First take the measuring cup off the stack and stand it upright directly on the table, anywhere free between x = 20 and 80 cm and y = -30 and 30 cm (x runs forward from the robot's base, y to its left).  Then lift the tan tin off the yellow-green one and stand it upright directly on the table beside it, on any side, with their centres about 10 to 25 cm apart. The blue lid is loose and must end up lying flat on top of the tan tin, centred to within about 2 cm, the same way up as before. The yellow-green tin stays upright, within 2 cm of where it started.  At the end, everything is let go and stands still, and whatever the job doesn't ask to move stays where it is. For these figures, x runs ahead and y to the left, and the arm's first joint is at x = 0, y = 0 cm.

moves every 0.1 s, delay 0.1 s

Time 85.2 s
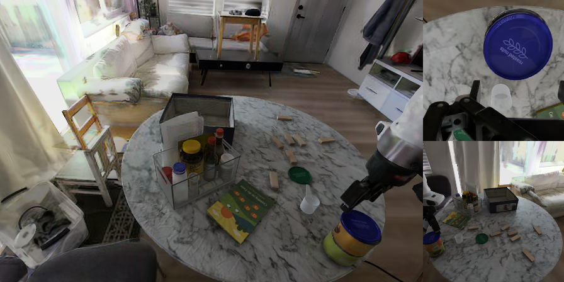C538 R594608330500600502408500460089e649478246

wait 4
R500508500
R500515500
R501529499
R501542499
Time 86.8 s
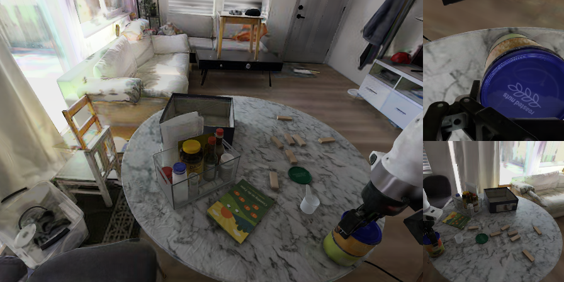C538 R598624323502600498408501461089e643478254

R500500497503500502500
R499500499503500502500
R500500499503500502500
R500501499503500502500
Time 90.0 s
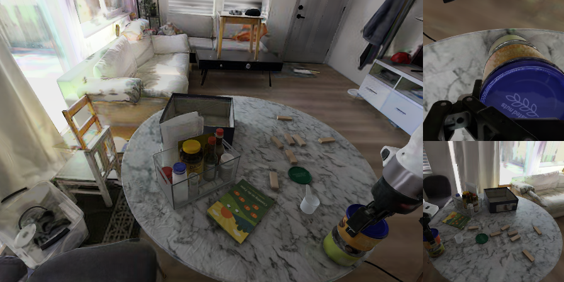C538 R598618321500600501408501461085e648478246

R449502500
R430504499
R418507498
R418524499497502500490
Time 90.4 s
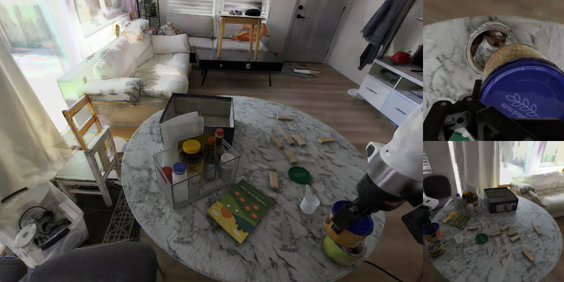C538 R586616322500600503409502459085e644478249

R424540499497503500490
R447557500497503500490
R466569502498503500490
R482564504499503500490
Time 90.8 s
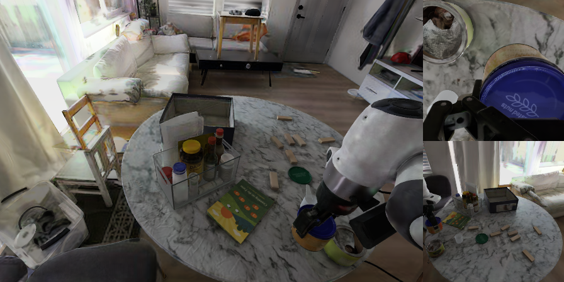C538 R567623321501600502409501459085e632480261

R489554504
R491539504
R492527505
R493517504
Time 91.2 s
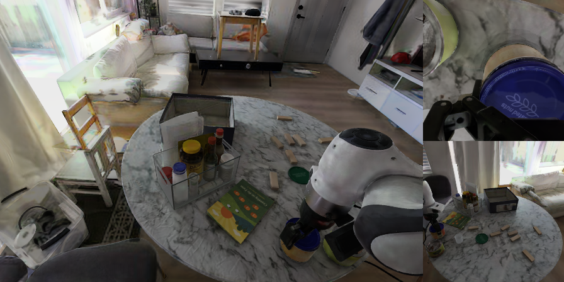C538 R565637321502600499409501459085e622485272

R494511504
R495508503
R495506502
R496507502
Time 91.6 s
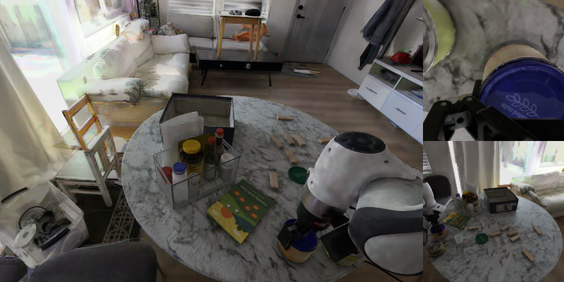C538 R565639322502600499409501460085e621486274

R496507501
R497507500501501501514
R498505499
R499503499
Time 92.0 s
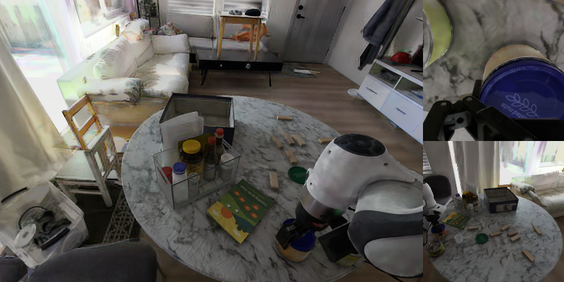C538 R564640323501600501408501461087e620486275

hold
hold
hold
hold
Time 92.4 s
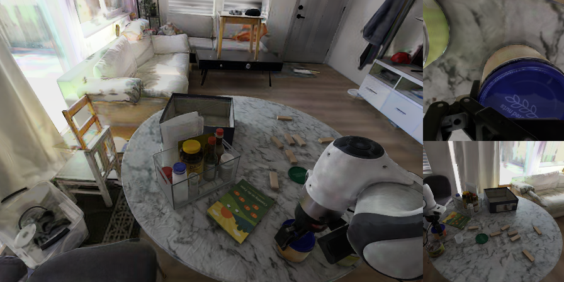C538 R564640323500600501408501461089e619487275

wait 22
R498495505
R496492510
R494486515
R494482519
R494473519
R495466518
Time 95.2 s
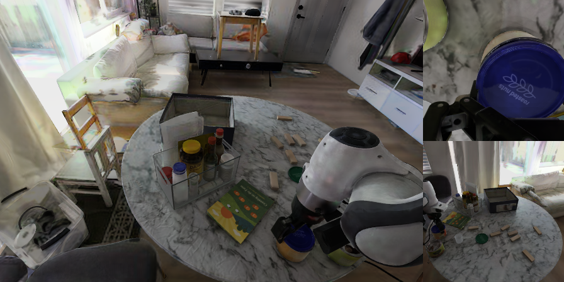C538 R561637327500600501408500461089e620486275

R496453516
R497442513
R498441510
R499443508
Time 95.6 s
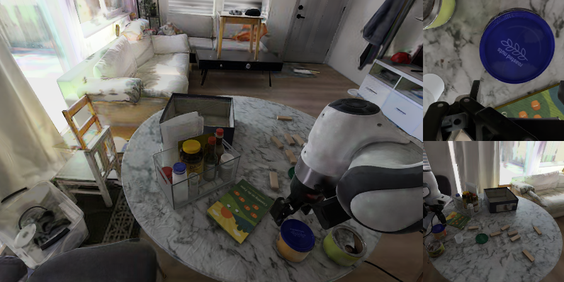C538 R559624332500600501408500461089e624484270

R501458505
R502471503
R503486501
R503496500
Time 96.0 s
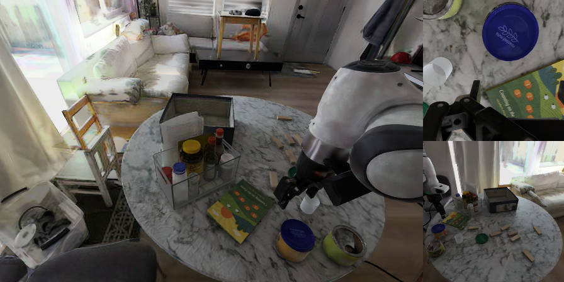C538 R558610334500600502408500461089e630481264

R503501500
R502502501
R502502501
R500502501
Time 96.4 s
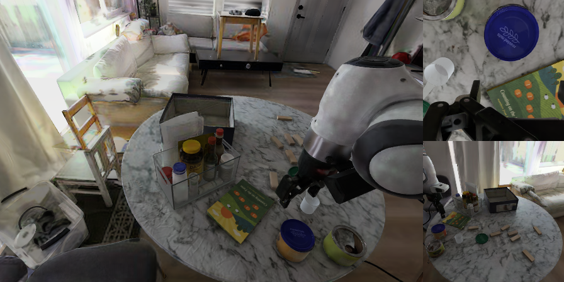C538 R559610334500600501408501461089e631481263

hold
R498501500
R498501500
R498501501
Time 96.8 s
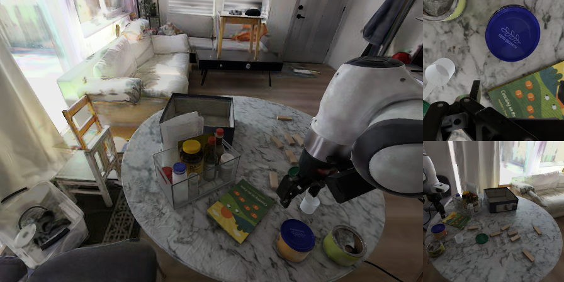C538 R559610334500600501408501461089e631481263

R499501501
R499502501
hold
hold
hold
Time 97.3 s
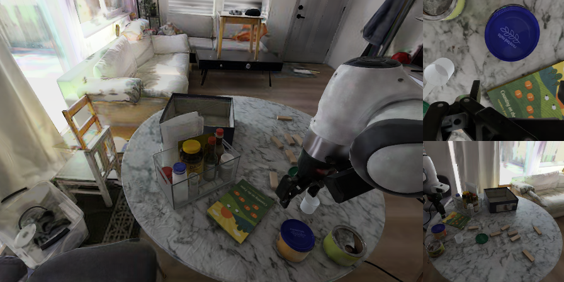C538 R559610334501600500408501461089e630481264

hold
hold
hold
hold
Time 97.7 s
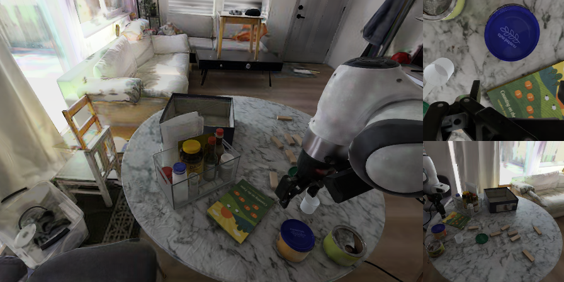C538 R559610334501600500408501461089e630481264

hold
hold
hold
hold
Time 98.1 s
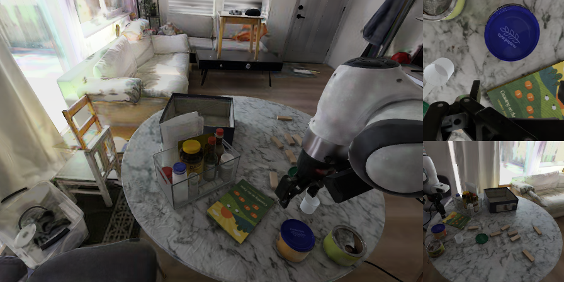C538 R559610334501600500408501461089e630481264

hold
hold
hold
hold
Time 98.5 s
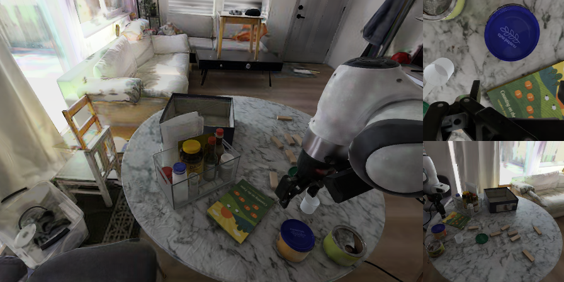C538 R559610334501600500408501461089e630481264

done
